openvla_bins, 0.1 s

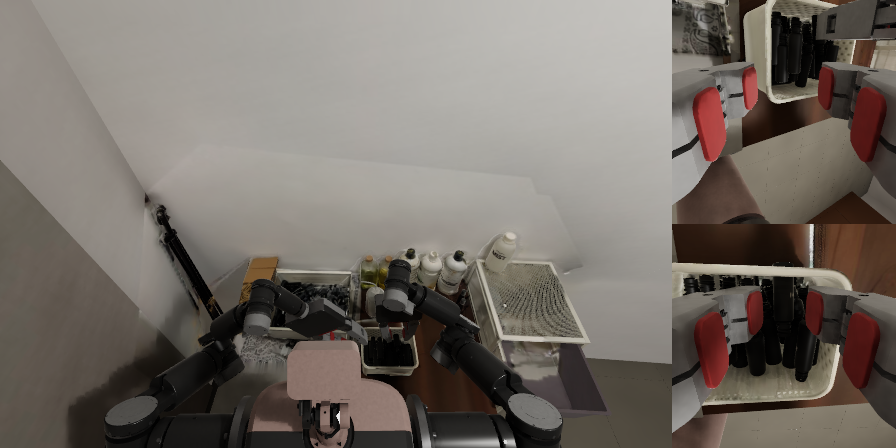R 220 401 1161, 12 68 72, 99 -8 -10, 45. L 61 388 1063, 58 55 60, 81 -39 -43, 62. Camera 1223, -2 -69 -73

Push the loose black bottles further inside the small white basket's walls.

128 128 128 128 128 128 106 128 128 128 128 128 128 155
